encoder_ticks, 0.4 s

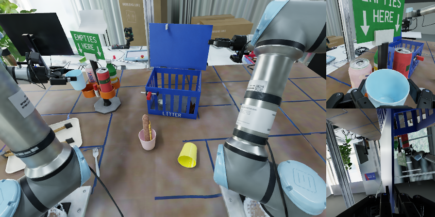R joints 61 -51 62 -8 -21 8, 675 -305 331, 15 99 2, -97 14 20, 13. L joints -49 -102 -109 -106 24 139, 562 363 245, 39 -88 -28, -91 -41 2, 75. Camera -144 -25 651, 73 -3 -68, -6 -100 -2
2742,1468,2750,1956,1807,2134,13,1492,886,803,841,2317,3626,75

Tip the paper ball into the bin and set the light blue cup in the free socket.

2742,1468,2750,1956,1807,2134,13,1462,875,800,880,2305,3597,35
